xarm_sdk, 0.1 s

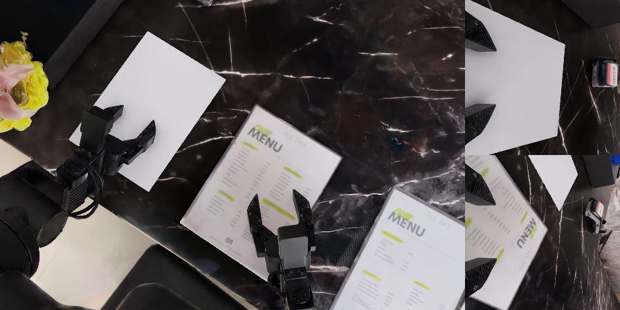R 350 40 60, 60 59 -54, 71 -71 0, 69. L 313 375 14, 75 15 -64, 19 -98 0, 69. Camera 173 10 1172, 17 13 -98, 61 -79 0
right.set_servo_cartesian([350.4, 39.8, 60.0, 179.9, -57.2, 45.0])
right.set_gripper_position(568)
left.set_servo_cartesian([312.7, 374.6, 14.4, 179.9, -50.0, 11.1])
left.set_gripper_position(573)

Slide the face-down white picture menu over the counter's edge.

right.set_servo_cartesian([350.3, 39.8, 59.7, 179.9, -57.2, 45.0])
right.set_gripper_position(582)
left.set_servo_cartesian([313.4, 373.7, 10.2, 179.7, -49.8, 11.1])
left.set_gripper_position(575)
